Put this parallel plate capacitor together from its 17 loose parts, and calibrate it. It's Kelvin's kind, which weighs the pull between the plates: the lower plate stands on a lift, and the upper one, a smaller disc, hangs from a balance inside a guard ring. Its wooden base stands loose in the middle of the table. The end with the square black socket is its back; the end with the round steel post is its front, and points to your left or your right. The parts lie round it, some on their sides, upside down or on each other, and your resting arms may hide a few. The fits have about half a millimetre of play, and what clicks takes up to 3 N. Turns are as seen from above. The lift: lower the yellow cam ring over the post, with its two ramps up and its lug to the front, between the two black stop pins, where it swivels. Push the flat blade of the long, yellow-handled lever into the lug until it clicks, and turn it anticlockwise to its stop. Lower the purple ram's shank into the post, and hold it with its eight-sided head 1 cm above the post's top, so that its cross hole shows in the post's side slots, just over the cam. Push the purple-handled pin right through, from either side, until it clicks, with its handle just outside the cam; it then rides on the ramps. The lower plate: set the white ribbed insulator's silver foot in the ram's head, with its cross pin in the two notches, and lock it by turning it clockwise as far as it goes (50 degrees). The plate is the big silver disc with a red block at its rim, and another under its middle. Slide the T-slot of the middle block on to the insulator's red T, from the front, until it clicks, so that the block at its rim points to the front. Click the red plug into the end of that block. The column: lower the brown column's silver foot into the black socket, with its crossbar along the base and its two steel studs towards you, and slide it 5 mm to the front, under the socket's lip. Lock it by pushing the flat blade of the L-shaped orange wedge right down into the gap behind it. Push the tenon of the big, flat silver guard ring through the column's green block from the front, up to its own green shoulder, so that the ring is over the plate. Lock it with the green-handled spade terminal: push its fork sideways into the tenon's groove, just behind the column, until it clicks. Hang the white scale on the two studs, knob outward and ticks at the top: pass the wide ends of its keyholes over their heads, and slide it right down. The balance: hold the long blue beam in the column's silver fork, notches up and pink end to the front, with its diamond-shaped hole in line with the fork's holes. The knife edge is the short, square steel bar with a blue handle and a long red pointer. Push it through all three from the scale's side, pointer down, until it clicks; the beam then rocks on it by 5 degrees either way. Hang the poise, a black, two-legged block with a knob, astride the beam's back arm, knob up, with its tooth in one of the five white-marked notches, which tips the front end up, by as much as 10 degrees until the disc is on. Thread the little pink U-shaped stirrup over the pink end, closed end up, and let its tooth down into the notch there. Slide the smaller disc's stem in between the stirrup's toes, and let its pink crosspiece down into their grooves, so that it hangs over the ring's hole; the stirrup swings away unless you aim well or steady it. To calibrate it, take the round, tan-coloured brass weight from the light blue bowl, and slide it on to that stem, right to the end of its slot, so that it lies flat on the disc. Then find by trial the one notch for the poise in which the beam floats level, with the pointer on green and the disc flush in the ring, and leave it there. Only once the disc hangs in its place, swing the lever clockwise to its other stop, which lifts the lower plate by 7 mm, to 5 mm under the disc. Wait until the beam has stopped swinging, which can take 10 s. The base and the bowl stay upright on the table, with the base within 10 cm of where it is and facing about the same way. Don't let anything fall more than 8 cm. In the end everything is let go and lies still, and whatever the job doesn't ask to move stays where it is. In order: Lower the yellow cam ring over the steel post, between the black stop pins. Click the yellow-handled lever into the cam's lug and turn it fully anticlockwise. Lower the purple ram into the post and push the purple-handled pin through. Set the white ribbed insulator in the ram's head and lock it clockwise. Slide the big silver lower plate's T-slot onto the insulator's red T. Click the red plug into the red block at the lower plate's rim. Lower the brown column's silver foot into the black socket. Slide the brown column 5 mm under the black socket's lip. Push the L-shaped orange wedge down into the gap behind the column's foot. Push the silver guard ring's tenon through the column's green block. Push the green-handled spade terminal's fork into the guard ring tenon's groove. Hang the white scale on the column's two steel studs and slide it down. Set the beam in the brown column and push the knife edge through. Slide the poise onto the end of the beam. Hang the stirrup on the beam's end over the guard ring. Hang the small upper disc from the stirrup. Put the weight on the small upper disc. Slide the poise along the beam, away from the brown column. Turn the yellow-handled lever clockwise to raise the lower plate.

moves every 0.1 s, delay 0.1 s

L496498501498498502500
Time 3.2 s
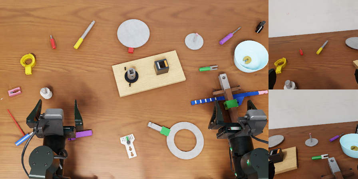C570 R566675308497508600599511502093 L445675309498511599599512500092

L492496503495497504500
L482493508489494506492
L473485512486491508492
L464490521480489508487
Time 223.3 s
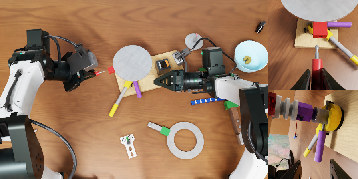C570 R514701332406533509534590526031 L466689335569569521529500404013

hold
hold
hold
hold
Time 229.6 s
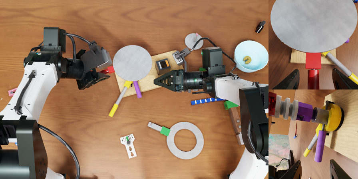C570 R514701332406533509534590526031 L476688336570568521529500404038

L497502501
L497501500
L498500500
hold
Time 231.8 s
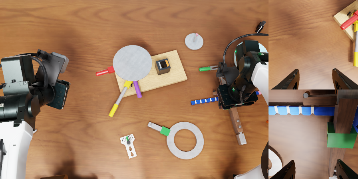C570 R575704310502599485599501517045 L444671318514582556597499477038

R522497498496499492500 L469508475499463500500
R515497501498499494500 L478508480499474500500
R510498502499500496500 L486508487499484501500
R509498502500500497500 L490508491499490501500
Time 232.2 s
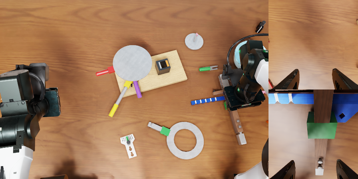C570 R578703310506598482598497518045 L439670312499581558600498504038

R508498502 L493508493499493501500
R508498501 L494508493499494501500
R506498501 L495508494499495501500
R504499501 L495507494499495502500
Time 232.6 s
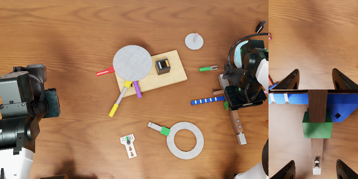C570 R580703310508598482598495518045 L438672311497582558600498508038

R502500501 L496505496499497501500
L497502498
hold
hold
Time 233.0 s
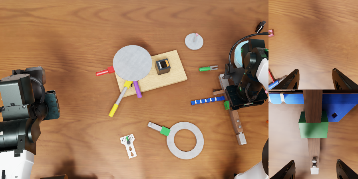C570 R581703310509598482598494518045 L437672311495582557599499511038

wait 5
R500506499
R501511497
R501519494
R501526490
R500527487497499501500
R500525486497499501500
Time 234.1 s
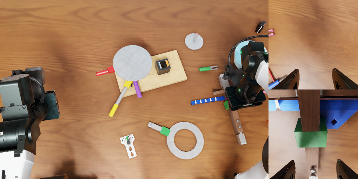C570 R581708310509598484598494518045 L437672311495582557599499511038

R500521487
R500519488
R500516489
R499513490
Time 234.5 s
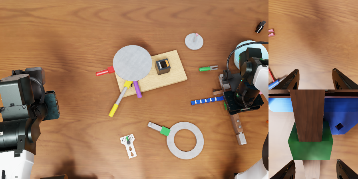C570 R582713309509598484598494519045 L437672311495582557599499511038

R499510491
R499508492
R499507492
R499506492
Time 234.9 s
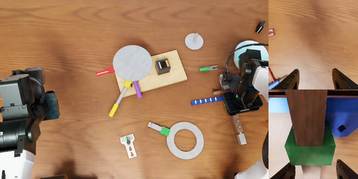C570 R582714309509598483598495519045 L437672311495582557599499511038

R498506492
R498506492
R499504494
R499502497
R499501498
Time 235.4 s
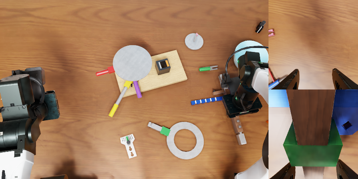C570 R582715307508598482598495519045 L437672311495582557599499511038

hold
hold
hold
hold
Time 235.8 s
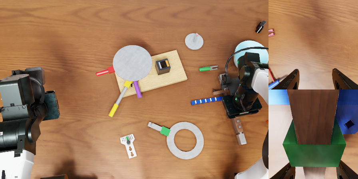C570 R581716307508598481598495519045 L437672311495582557599499511038

R500500501500501500460
R500500501500501500460
R500500501500501500478
R500500501500500500483
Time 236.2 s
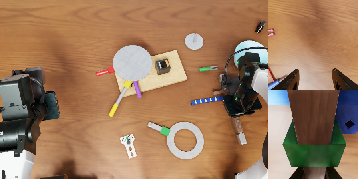C570 R581716307508598481598495519019 L437672311495582557599499511038

R500500501500501500483
R500500501500501500483
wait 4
R500499499 L511503505501509500500
R500497498 L521506510501518500500
R500493498 L539515517503533499500
R501488499 L556524521504545498500
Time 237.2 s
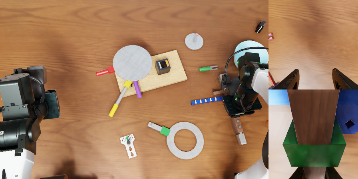C570 R581716307508598481598495519019 L439673314500580560600500500038

R498480506504499499490 L574532518506557498496
R496472516510498498490 L585534513508565499500
R488463541524496497490 L590532505512567499495
R482456558535494496490 L590529499516565498500
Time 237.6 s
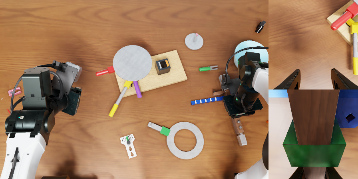C570 R580711311510599490598492520019 L464685323539573556579505438034

R469448570543492497490 L585526489518561496500
R460442570546491499490 L581525482518558496500
R452436563547492502490 L569524475515550495500
R448435554546493504490 L558522471512543495500
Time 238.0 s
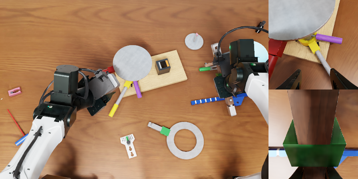C570 R568698335509592538595481524019 L485692322565563542540517410033

R444438540544496509490 L541518472507531495500
R442440534543497513490 L530514477503522496500
R442445522539497517490 L519508483501513497500
R444449514536497520490 L513504488500509497500
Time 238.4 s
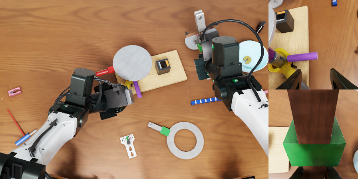C570 R548679352494560580596481521019 L494697317575559529519523404033

R447464502529497520490 L509502490499506498500
R450476496523497520490 L508502491499505498500
R458495491514496516490 L507502492499505498500
R466512490507497513490 L507502492498505498500
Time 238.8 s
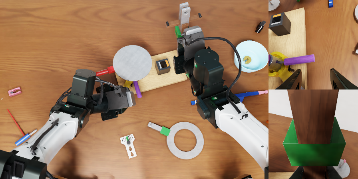C570 R527671354477528593597495525019 L495698316576559527517523404033

R479522490501498507490 L506502493499504498500
R486522492499499504490 L504501495
R494513495 L502500497
R497506497
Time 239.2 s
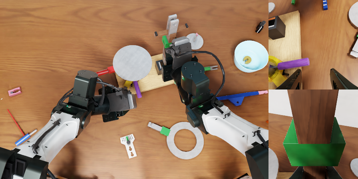C570 R523679352474529592596499528019 L496698315578558525514522403033

R499501497
R499498497
R498496497
R498494498
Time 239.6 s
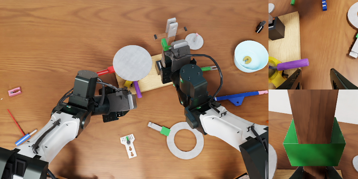C570 R523681352474529592596499527019 L496698315578558524514522403033

R498493498
R499492498
R499492498
R499493498
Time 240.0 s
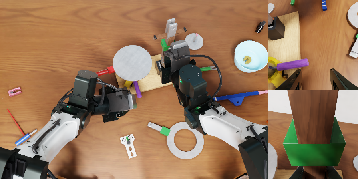C570 R522681352474529592596500527019 L496698315578558524514522403033

R500493498
R500493499
R501493499
R500493499
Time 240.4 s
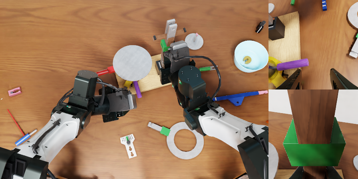C570 R522681351475528593596500527019 L496698315578558524514522403033

R500494500
R500495500
R500497500
hold
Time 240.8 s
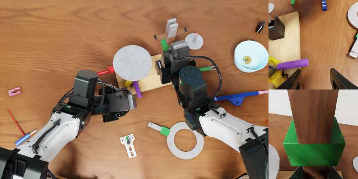C570 R522680351474527593596500527019 L496698315578558524514522403033

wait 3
R501502500
R503502500
R503503500
R502503500
R500502500
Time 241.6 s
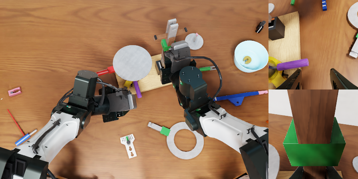C570 R523680351474527593596500527019 L496698315578558524514522403033

R500502500
R500503500
R500503500
R500503500
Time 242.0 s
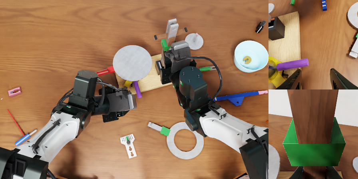C570 R523680351474526593596500527019 L496698315578558524514522403033

R501503500
R501503500
R500502500
R501502501
hold
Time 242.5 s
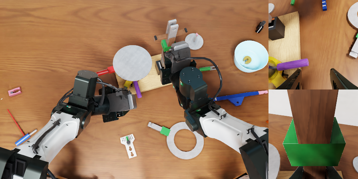C570 R522680351474527593596500527019 L496698315578558524514522403033

hold
hold
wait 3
R498502500500499500490
R497502499
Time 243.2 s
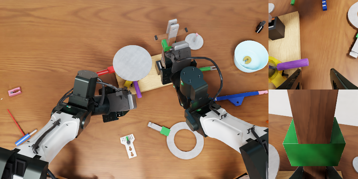C570 R523680351474526593596500527019 L496698315578558525514522403033

R498504499
R498505499
R498506499
R499506498
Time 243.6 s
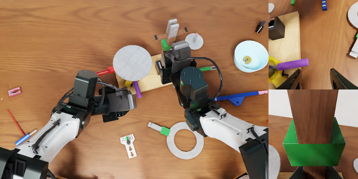C570 R522680351473526593596500527019 L496698315578558525514522403033

R499506498
R498505499
R498505499
R498505499
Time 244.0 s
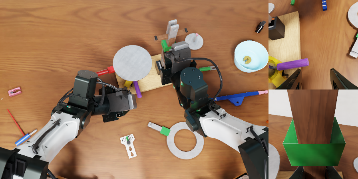C570 R523680351474526593596500527019 L496698315578558525514522403033

R498504499
R498505499
R498505499
R499505498
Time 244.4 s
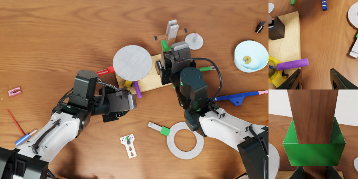C570 R523681351474526593596500527019 L496698315578558525514522403033

R499503498
R498502499
R498501500
R498502500
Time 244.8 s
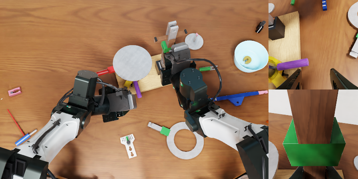C570 R523682351474527593596500527019 L496698315578558525514522403033

R499503500
R499503500
R500503499
R500502499
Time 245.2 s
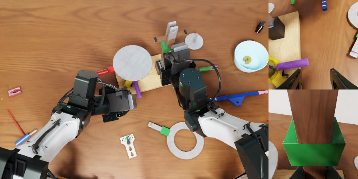C570 R523683351473526593596500527019 L496698315578558525514522403033

hold
hold
R500503500
R500505500
R500509500
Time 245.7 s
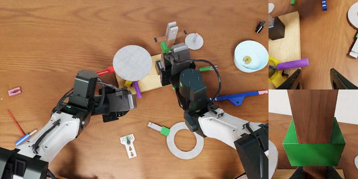C570 R522683351473526593596501528019 L496698315578558525514522403033

R500513500
R500517500
R499521501497500498490
R500518500497500498490
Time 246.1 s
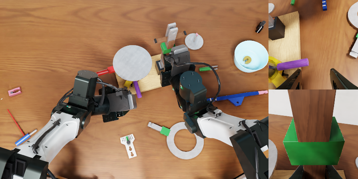C570 R522687351473525593596501528019 L496698315578558525514522403033

R501512499
R501511499
R501512499
R501512499
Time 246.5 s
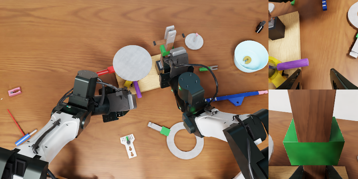C570 R522689351473525593596501528019 L496698315578558525514522403033

R501513499
R501514500
R501513500498500498490
R500512500497500498490
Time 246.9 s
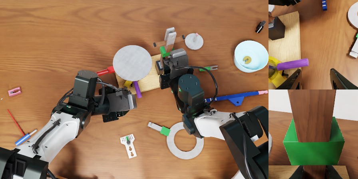C570 R522690351473524593596501528019 L496698315578558525514522403033

R500510500497500498490
R500509500497500498490
R500509500497500498490
R500509500498500498490
R500508500
R500508500
R501507500
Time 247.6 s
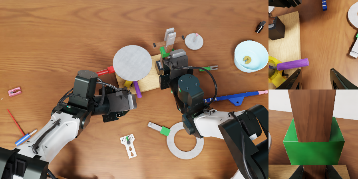C570 R522691351473524593596501528019 L496698315578558525514522403033

R501506500
R501506500
R500505500
R500505499
R500505499
R501505500
R501504500
R500504499
R500504499
R500504499
R500504499
R500503499
R500503499
R501503500
R501503500
R500502499
R500503499
R500503499
R500503499
R500503499
R500503500500500500490
R501502500
R500504500501500500490
R500506499
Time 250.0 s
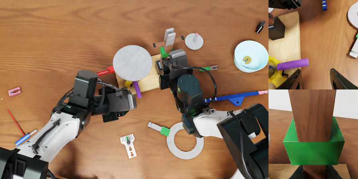C570 R522692351473524593596500528019 L496698315578558525514522403033

R500505499
R501504498
R501504498
R501504498
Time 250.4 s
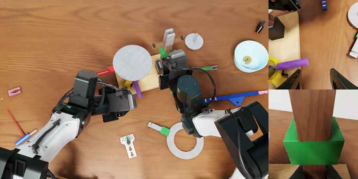C570 R522692352473524593596500528019 L496698315578558525514522403033

R501504498
R501504498
R501504498
R501504498
R501504498
R501504498
R501504498
R501504498
R501504498
R501504498499501500514
R501504498499500500508
R501503498500500500506
R500488500503500503500
R499485500504501504500
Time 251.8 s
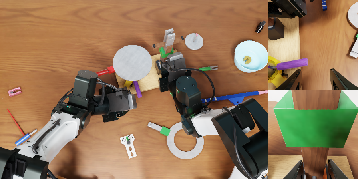C570 R522696351473528592596498528027 L496698315578558525514522403033

R500487500503501504500
R500488500503501503500
R500489500502501503500
R500491501502501503500
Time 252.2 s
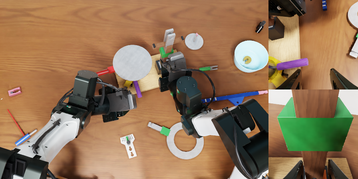C570 R522695351473526593596499528027 L496698315578558525514522403033

R501495501
hold
hold
hold
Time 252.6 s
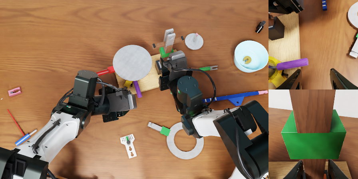C570 R522693351473525593596500528027 L496698315578558525514522403033

R498500499
R495499498500499500500
R492499498
R490498498
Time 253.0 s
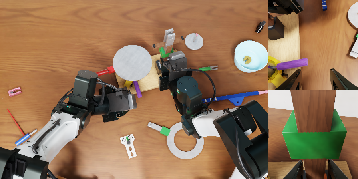C570 R522693351473524593596501528027 L496698315578558525514522403033

R490498498
R489497499
R488497499
R487496499501498500500
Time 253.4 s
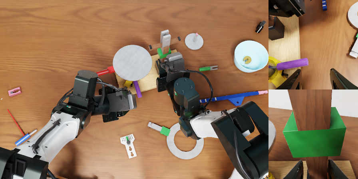C570 R520694349473525593596500528027 L496698315578558525514522403033

R493495502
R499495505
R500495506
R501495505
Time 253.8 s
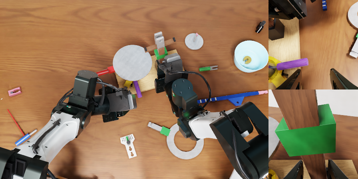C570 R519694349473525593596500528027 L496698315578558525514522403033

R504495506
R503495506
R503495505
R504495505
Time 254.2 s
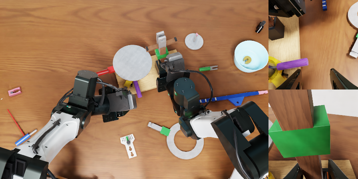C570 R521693350474525593596501527027 L496698315578558525514522403033

R503495504
R500496503
R498497502
R498497502
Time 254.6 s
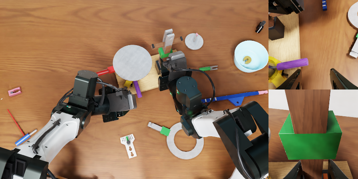C570 R522693351473525593596501527027 L496698315578558525514522403033

R499497502
R499498502
R499497502
R498497501
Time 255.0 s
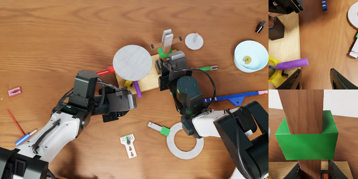C570 R522693351472525593596501529027 L496698315578558525514522403033

R498497501
R499498501
R499498501
R500498501
